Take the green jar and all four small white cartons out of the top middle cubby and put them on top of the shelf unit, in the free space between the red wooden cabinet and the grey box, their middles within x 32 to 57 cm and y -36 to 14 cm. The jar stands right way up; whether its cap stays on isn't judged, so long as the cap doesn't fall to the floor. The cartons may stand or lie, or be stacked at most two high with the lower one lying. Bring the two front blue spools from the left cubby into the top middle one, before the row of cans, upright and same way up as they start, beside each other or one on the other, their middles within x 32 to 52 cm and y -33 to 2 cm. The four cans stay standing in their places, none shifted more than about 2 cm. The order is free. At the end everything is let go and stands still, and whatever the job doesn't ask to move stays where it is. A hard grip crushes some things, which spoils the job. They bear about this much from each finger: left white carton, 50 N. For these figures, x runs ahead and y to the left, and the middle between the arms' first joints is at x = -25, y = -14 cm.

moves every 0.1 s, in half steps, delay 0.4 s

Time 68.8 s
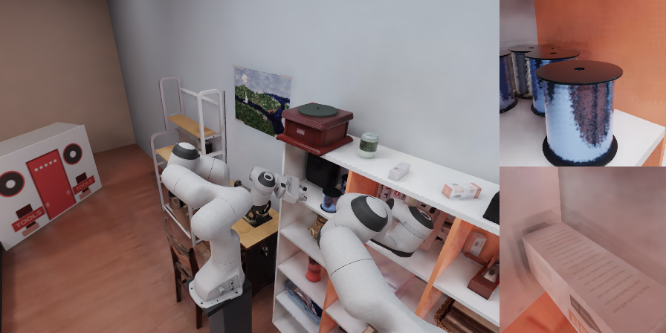C528 R699694468590543499541415532062e569633402 L572697541593534483482499402078e428642510

R527482512492502499500
R530500520483502510500
R535516524474500519500
R529528519471500526500
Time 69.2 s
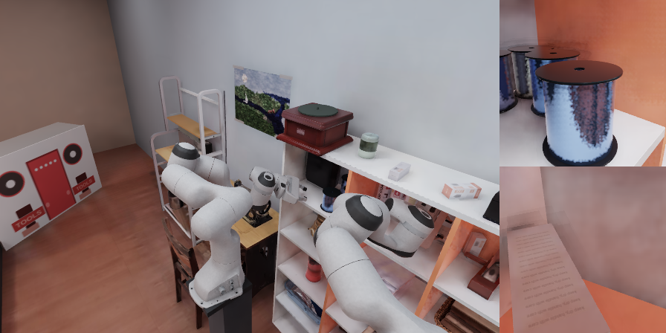C528 R698690467591540501539412528060e567633402 L572697541593534483482499402078e428642510

R519526515469500530500
R504520502477500522496
R487518494485500515500
R479520488490498509494
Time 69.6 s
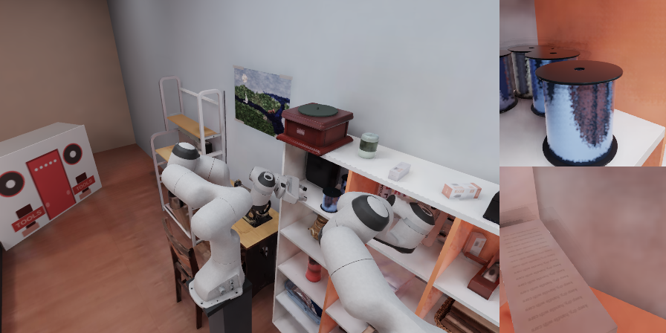C528 R702690469590543497541415533060e572632402 L572697541593534483482499402078e428642510

R476524485490498507500
R480524482490500507494
R484518482491500505494
R486514483491500505495
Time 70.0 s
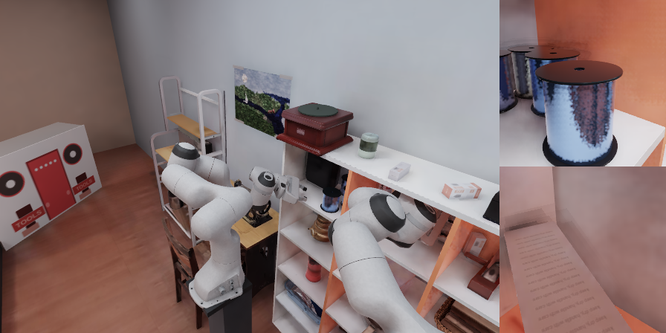C528 R704693470586550493548422539053e579629401 L572697541593534483482499402078e428642510

R487510485492500503494
R487510485492500503495
R487510485492500503494
R487510485492500503494
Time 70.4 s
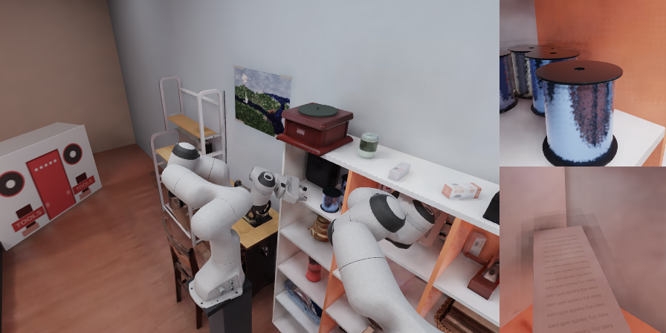C528 R703694470586551493549423540042e578629401 L572697541593534483482499402078e428642510

R490508487494500504495
R494506489497500503495
R485498485501502498507
R477494483505502494500
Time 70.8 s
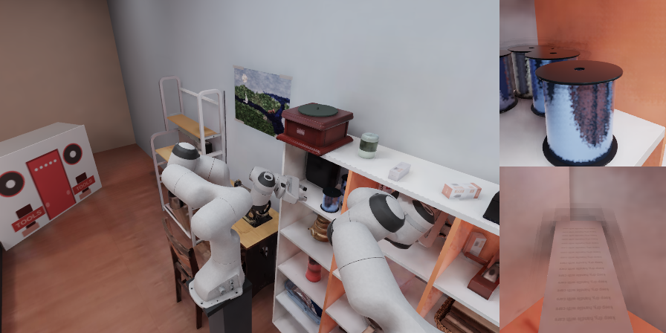C528 R702695470586551492549423541036e578629401 L572697541593534483482499402078e428642510

R480492487508500493500
R468480488515500485500
R461466489522500479500
R472466494522500481500
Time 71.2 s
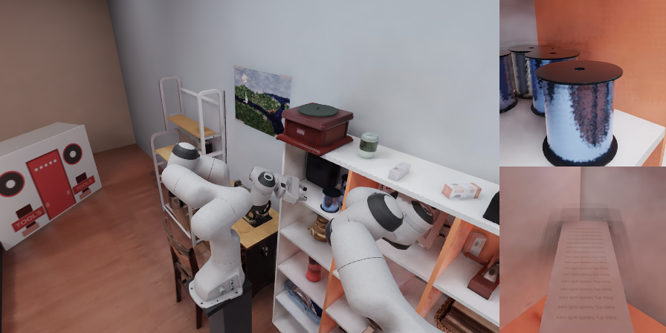C528 R700695468586551491549424543035e576628401 L572697541593534483482499402078e428642510

R486472502516498483500
R501482512513498486500
R512488516511498490500
R518488519511498490500
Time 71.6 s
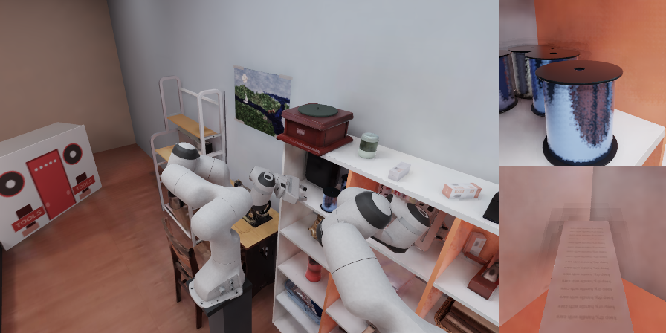C528 R695694464587548492547422541035e569627400 L572697541593534483482499402078e428642510

R517488521511498490500
R515492520509498491500
R512496518505498494500
R508500517502498495500
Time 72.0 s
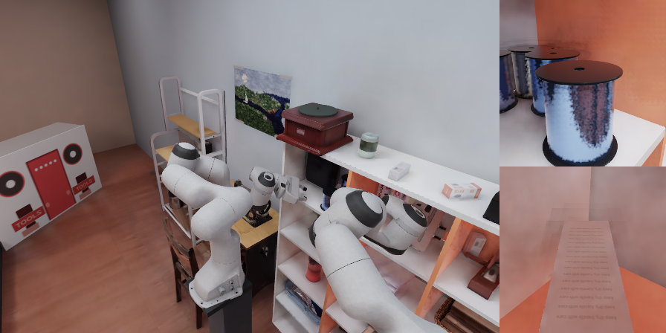C528 R692692463588547492546420539035e564627400 L572697541593534483482499402078e428642510

R505500513
R505500509
R505498502
R504498500
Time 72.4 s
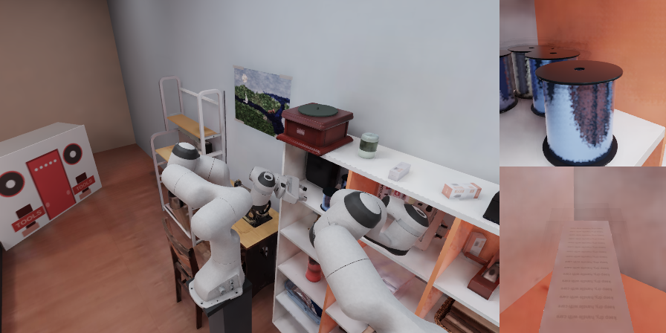C528 R693691464590544495543417536035e564629400 L572697541593534483482499402078e428642510

R503498497
hold
hold
hold
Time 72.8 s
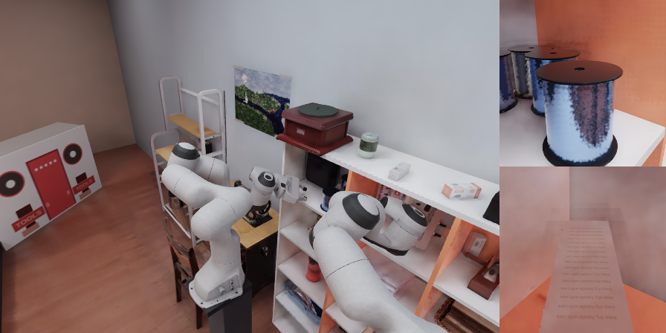C528 R694691466591542496541416536035e564631401 L572697541593534483482499402078e428642510

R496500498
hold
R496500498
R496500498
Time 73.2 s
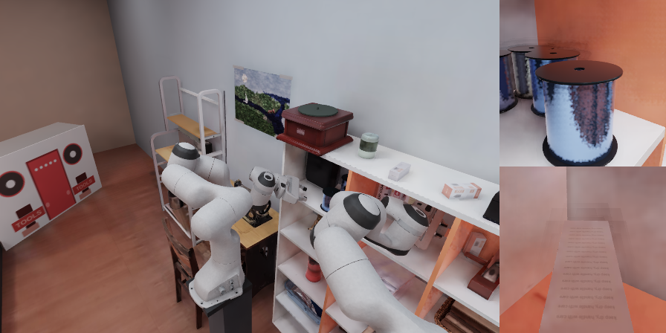C528 R694691465591542495541416536035e564630401 L572697541593534483482499402078e428642510

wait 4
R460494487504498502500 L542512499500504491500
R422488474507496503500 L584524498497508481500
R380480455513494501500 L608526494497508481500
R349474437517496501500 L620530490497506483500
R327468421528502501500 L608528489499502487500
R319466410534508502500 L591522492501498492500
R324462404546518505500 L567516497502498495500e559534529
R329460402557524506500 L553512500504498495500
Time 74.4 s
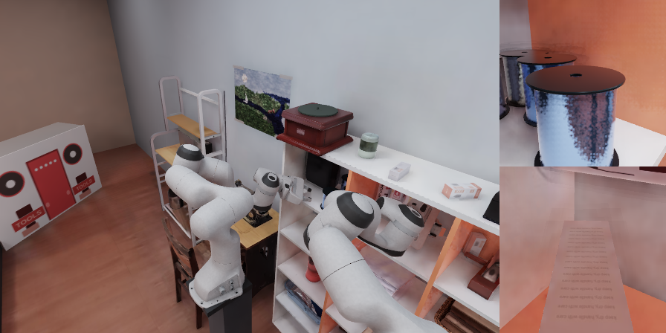C528 R686690465590543500540415535035e556628399 L580698540593530479479499402078e433646514

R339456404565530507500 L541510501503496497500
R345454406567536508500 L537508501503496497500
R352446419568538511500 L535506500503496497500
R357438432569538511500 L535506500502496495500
